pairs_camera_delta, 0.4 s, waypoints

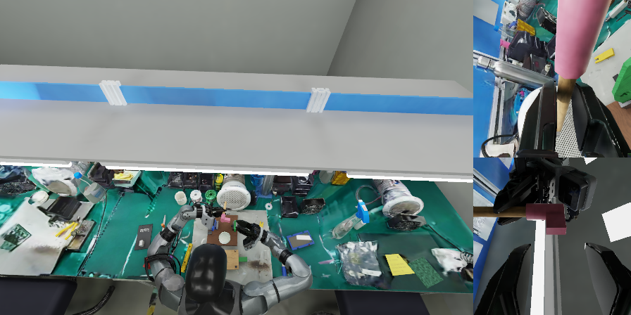R 7 294 829, -89 -44 -11, 0 24 -97, 41. L -59 255 882, 91 11 39, -21 95 21, 12. Camera 1090, 2 -64 -76

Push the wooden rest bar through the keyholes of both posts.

R: position x=+3 y=-2 z=+1 rotation rx=-0.2 ry=+0.8 rz=-0.3 grip=+1 | L: position x=+0 y=-2 z=-1 rotation rx=+0.6 ry=+0.2 rz=-0.3 grip=-12
